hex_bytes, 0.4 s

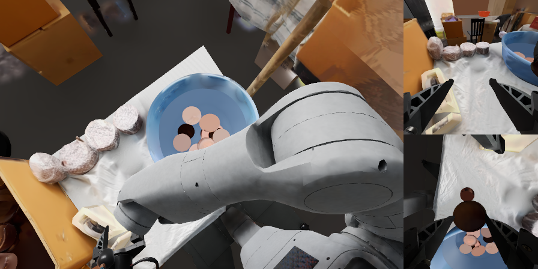R -107 652 -22, 1 100 2, -81 0 59, 71. L -263 663 -113, -32 59 74, 91 -1 40, 82. Camera 831, 0 97 26, 100 0 0

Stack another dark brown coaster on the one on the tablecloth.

8EE7C5CFB8AA7BB64C4A3800800800800800800000
